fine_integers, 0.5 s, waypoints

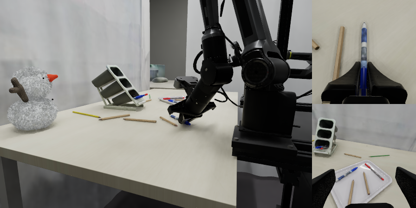R 178 -275 197, 97 13 -22, 16 -98 15, 100. L 215 150 12, 51 -46 -72, -67 -74 0, 11. Camera 43 771 181, 40 -90 -18, -91 -40 0
17834,-27455,19717,24168,3431,19545,9980,21497,14974,1175,25132,-9659,10059,1075

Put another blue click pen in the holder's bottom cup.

17836,-27455,19737,24161,3429,19554,9980,24073,13095,4668,25918,-7823,9387,370
